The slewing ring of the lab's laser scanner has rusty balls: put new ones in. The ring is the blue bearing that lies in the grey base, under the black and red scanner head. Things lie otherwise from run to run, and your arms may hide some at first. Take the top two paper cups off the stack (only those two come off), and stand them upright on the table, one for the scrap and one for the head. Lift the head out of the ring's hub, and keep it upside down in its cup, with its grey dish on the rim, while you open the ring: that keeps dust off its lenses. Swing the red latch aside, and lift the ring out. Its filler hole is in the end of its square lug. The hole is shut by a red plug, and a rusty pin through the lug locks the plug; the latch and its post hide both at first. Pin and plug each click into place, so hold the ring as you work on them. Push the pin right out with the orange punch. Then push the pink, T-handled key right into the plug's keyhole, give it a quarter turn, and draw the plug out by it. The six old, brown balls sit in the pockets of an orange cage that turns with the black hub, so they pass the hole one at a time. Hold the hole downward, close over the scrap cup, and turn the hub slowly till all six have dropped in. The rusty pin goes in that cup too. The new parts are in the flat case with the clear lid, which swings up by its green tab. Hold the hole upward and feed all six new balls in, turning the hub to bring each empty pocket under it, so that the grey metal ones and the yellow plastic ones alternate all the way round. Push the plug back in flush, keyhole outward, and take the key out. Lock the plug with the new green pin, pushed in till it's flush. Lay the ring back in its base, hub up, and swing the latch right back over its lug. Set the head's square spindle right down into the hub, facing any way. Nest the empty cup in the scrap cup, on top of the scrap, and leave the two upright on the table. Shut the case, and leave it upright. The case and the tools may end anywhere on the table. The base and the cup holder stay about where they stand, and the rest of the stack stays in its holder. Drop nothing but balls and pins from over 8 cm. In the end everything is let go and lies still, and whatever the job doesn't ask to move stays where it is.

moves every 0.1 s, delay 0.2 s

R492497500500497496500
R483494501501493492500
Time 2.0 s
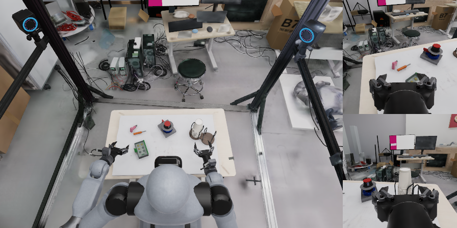C557 R550816399487526596599500513090e580792240 L416819396522559578597498474090e382772248

R464484502502486484500
R451480502502481478500
R445478501502478475500
R446484499502477474500
R453495495502477474500
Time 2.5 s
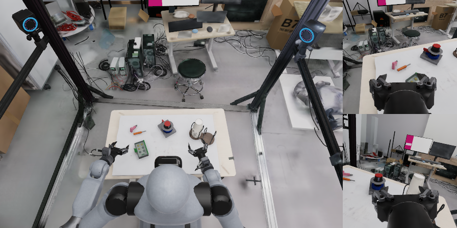C557 R533811399473531591588469537090e592791249 L416819396522559578597498474090e382772248

R460506491501478474500
R469520487500479473500
R474526485500479473500
R483536488501482472500
R489541493502484471500e509500535
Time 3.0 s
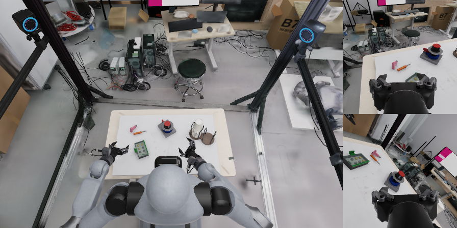C557 R515816393458546578544435562090e610789272 L416819396522559578597498474090e382772248

R495546497503486472500e499507527
R499545501504489474500
R505542503504490474500
R507536505504490473500e492510520
R516525511505491471500e491510516
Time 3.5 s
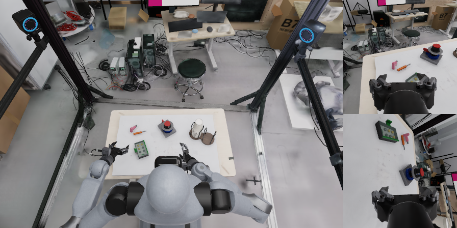C557 R513835392466558574496421561090e614788287 L416819396522559578597498474090e382772248

R521518514505493472500
R527507519506494471500
R528502519506493471500e494505516
R529491522507494470500e492507509
R532485522508496470500
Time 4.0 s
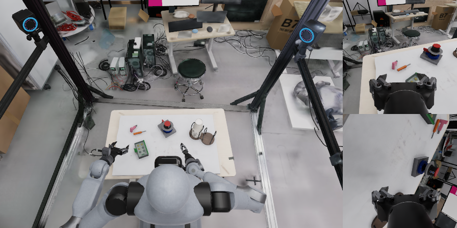C557 R525843400489561578443432546090e611791299 L416819396522559578597498474090e382772248

R529477525511496470500
R529476524512497470500
R524480521514497472500e494506501
R520483519516497473500e492508494
R517493513517498475500
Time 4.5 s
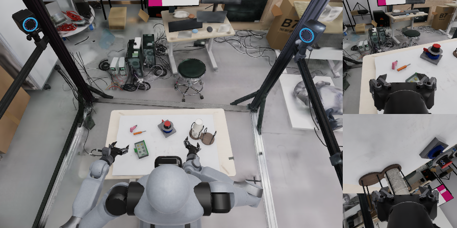C557 R539833412511544589414460531090e609792304 L416819396522559578597498474090e382772248

R514495512518498476500
R510500510517498478500
R509500509518498479500e487512493
R507502507513499485500e488511492
R507507503506500491500
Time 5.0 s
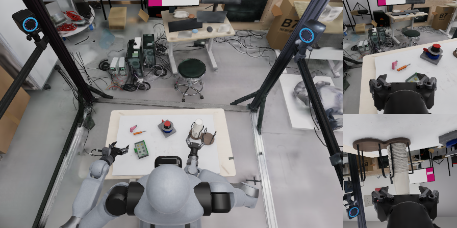C557 R545824420517498599402493516090e605796303 L416819396522559578597498474090e382772248

R503502502503500496500
R502501501
hold
hold
hold
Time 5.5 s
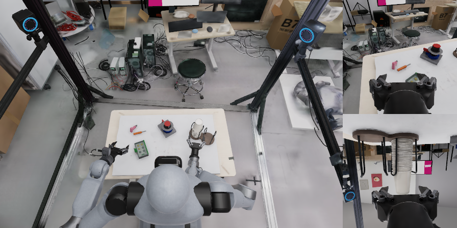C557 R546826421516492598401500516090e602798303 L416819396522559578597498474090e382772248

R504498517
R508497533
R510494540501500499494
R509496537501500499494
R507498526500501500488
R505498517500501500490
R501499508500500500488
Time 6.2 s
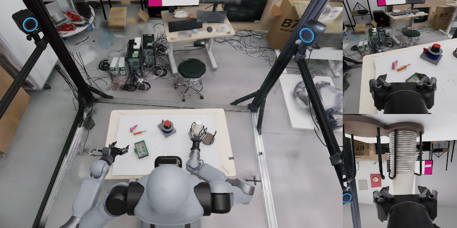C557 R549824437516491598401500516083e601798309 L416819396522559578597498474090e382772248

R501500503500500500488
R500501500500500500488
R500501500500500500488
R500501500500500500488
R500501500500500500488
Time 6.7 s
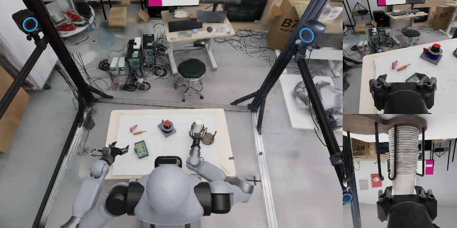C557 R550824439516491598401500516063e600798311 L416819396522559578597498474090e382772248

R500501500500500500488
R500500500500500500494
R500498500500500500494
R500495500500500500494
R500487500500500500504
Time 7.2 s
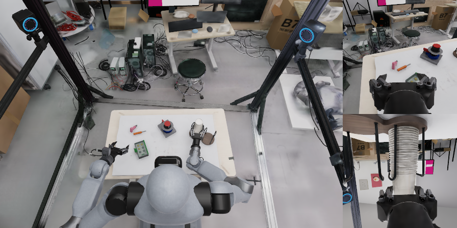C557 R550824439516491598401500517062e600798311 L416819396522559578597498474090e382772248

R501480500
R500470500
R499461501
R499450503
R499447502e515486506
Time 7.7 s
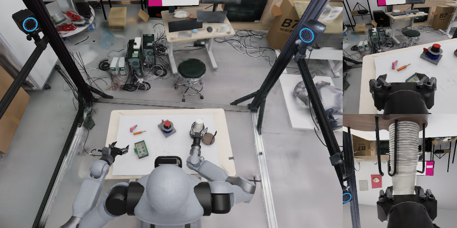C557 R550816438517493598401501517062e604795311 L416819396522559578597498474090e382772248

R498451501501499503500
R495456500500499505500
R492470497496500511500
R489488494492500517500
R485502492489500524500e489512492
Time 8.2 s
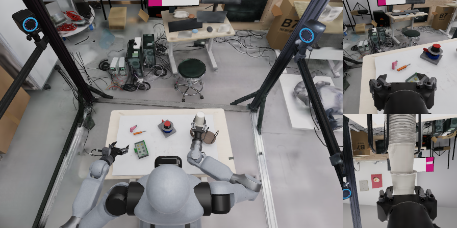C557 R549798438517498598402493517062e607791312 L416819396522559578597498474090e382772248

R483512490486500528500e485516490
R482515489485500529500
R483514490486501528500
R483516490485501528500
R484523488484501528500
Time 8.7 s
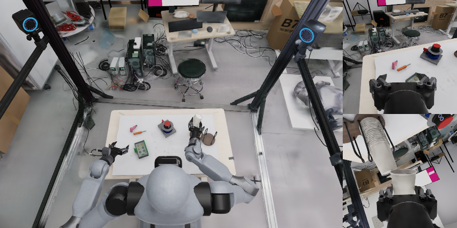C557 R541803434511530595414454524062e603796309 L416819396522559578597498474090e382772248

R484526487483500527500e488511489
R485521489485501527500e488511489
R486513492486502528500
R486516491485501528500
R487517492485501528500
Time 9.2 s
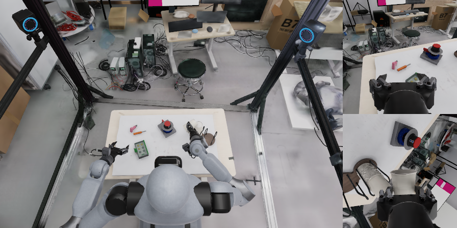C557 R532815428489558580445429544062e598801306 L416819396522559578597498474090e382772248

R488519492485502528500
R487519492484502528500
R487520492484502528500
R488520492484502529500
R487522491483501529500
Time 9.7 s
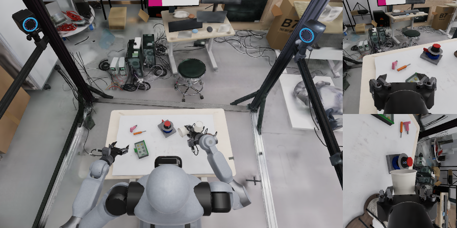C557 R522824422456566561483427566062e592805301 L416819396522559578597498474090e382772248

R488523492483502529500e488507494
R488523492483502529500e488506495
R488524491483502528500
R487524490483501528500
R486523490483501529500
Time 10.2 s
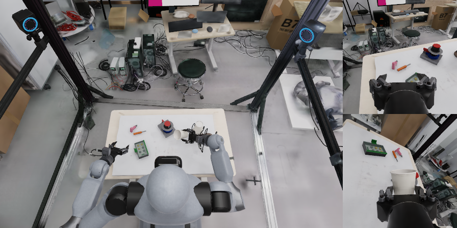C557 R514832418428553545515448584062e585809298 L416819396522559578597498474090e382772248

R487524491483501528500
R489524492485501524500e496501505
R491522494487501521500e502499507
R494524495490501514500
R493523496493500511500
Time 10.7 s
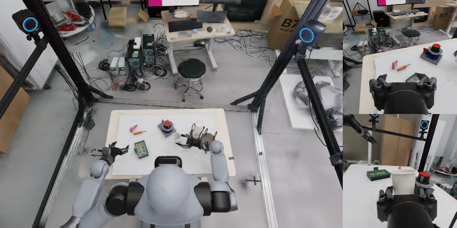C557 R507842412408521534532489594062e577812299 L416819396522559578597498474090e382772248

R495518498496500507500e504498509
R499518500497500503500e510496508
R501517499
R500514499
R500510500
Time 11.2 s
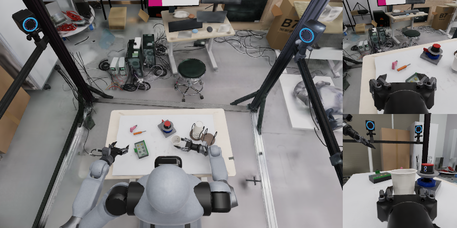C557 R505852411407514533533500594062e578811302 L416819396522559578597498474090e382772248

R499507500e509496504
R499502500e510496503
R501501499
R500500499501500500529
R500500499501500500529
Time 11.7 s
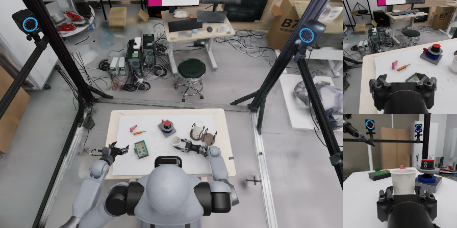C557 R505855411407514533533500594062e579810304 L416819396522559578597498474090e382772248

R501501499500500500522
R501501500500500500506
hold
hold
hold
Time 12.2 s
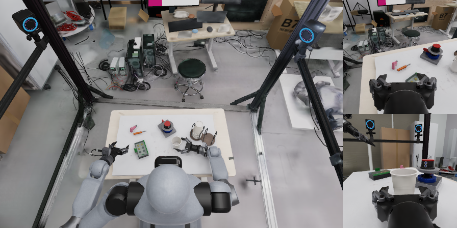C557 R505855411407514533533500594089e580810304 L416819396522559578597498474090e382772248

hold
R504497498
R509495496
R519491493500500499500
R526488490501500498500
R526487490503499492500e530488485
R521488491505499488500e533485485
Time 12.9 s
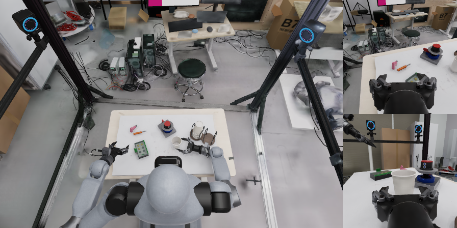C557 R511852409407514533533499594089e585808301 L416819396522559578597498474090e382772248

R513487493508497482500
R507489493510496477500
R504485496513495473500
R501485496513495471500
R499485496513495471500
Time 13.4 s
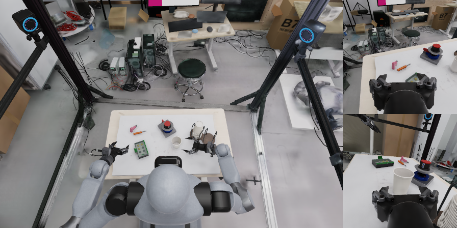C557 R520848407416542534525475593089e599801296 L416819396522559578597498474090e382772248

R498485495514495471500
R499486496514495471500
R498484496513495472500
R499484498513495473500
R500486498513495474500
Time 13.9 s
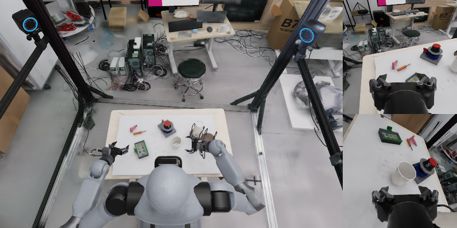C557 R524844407445571543497446584089e608794296 L416819396522559578597498474090e382772248

R501488499513495475500
R501489499513495476500
R502490500512496477500
R503491500512496478500
R503491501512496479500
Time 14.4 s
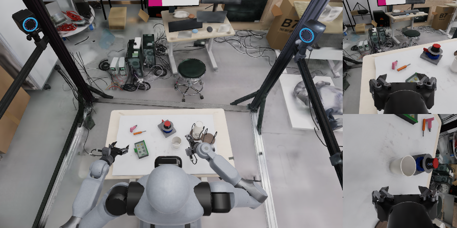C557 R527839408477577559465437569089e611791303 L416819396522559578597498474090e382772248

R503492501512496479500e491508506
R504492502512496480500e489511501
R505495501512496480500
R508496502513496479500
R509497503513497479500
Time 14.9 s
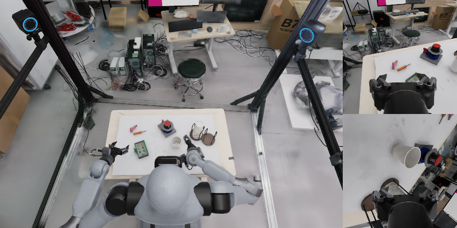C557 R532834410501564577437441550089e608793307 L416819396522559578597498474090e382772248

R511497504514497478500e489512487
R512497505514496477500e489514481
R514501503514497477500
R515498505515497476500
R514499504515496475500
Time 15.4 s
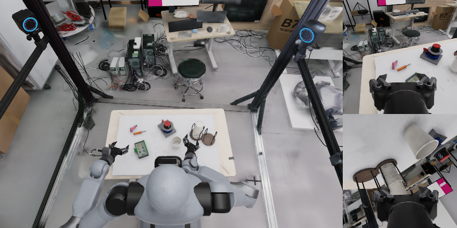C557 R539829414517535592414460531089e604796303 L416819396522559578597498474090e382772248

R515498505516496474500e494507482
R516499505515497475500e493508481
R516503504512498478500
R512501504509499485500
R507501503506499490500
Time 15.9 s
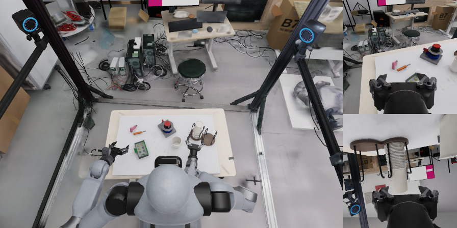C557 R544826417518501598402489518089e603798299 L416819396522559578597498474090e382772248

R503500501503499496500
hold
hold
hold
hold
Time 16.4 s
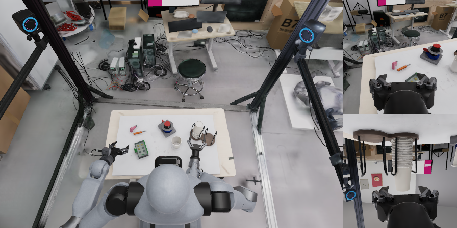C557 R547826418516491598401500516089e603798300 L416819396522559578597498474090e382772248

R503499516
R507497533
R511493541501501499494
R510494539500501499494
R506497527500501500488
R504496518501500500491
R501499508500500500488
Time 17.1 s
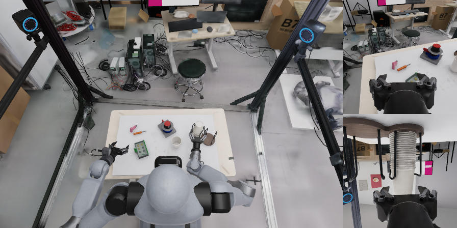C557 R550825433516492598401500516084e602798306 L416819396522559578597498474090e382772248

R502499503500500500488
R501500501500500500488
R500499500500500500488
R500499500500501500488
R500499500500500500488
